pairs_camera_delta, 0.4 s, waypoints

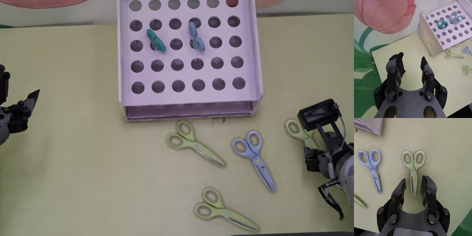R 286 61 1022, -18 -21 96, 93 -35 9, 40. L -263 -45 841, 31 -58 76, 93 36 -10, 42. Camera 1037, 0 -26 -97

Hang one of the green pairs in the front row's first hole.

R: position x=+1 y=+6 z=+20 rotation rx=-0.2 ry=+0.0 rz=+0.0 | L: position x=+0 y=+0 z=+0 rotation rx=+0.0 ry=+0.0 rz=+0.0 grip=+1
